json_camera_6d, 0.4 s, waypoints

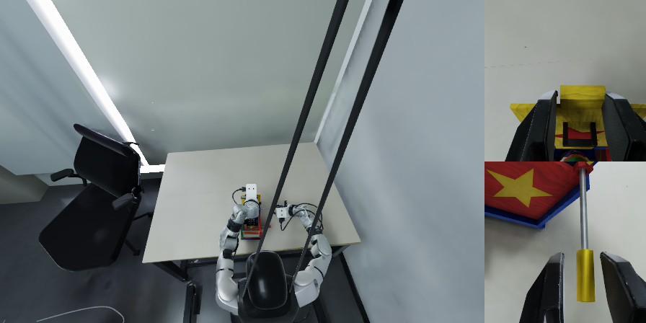R 173 263 1061, -73 8 68, -3 -100 9, 21. L 45 164 978, 1 -24 97, 100 -1 -1, 28. Camera 1094, -2 -65 -76
{"right": {"position": [0.173, 0.263, 1.061], "rotation": [-0.682, -0.048, -0.730, -0.026, -0.996, 0.090], "gripper": 0.021}, "left": {"position": [0.045, 0.164, 0.978], "rotation": [-0.009, -0.971, -0.240, 1.000, -0.006, -0.011], "gripper": 0.028}}

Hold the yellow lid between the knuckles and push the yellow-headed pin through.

{"right": {"position": [0.181, 0.262, 1.061], "rotation": [-0.681, -0.060, -0.729, -0.013, -0.995, 0.095], "gripper": 0.016}, "left": {"position": [0.045, 0.164, 0.978], "rotation": [-0.009, -0.971, -0.240, 1.000, -0.006, -0.011], "gripper": 0.020}}
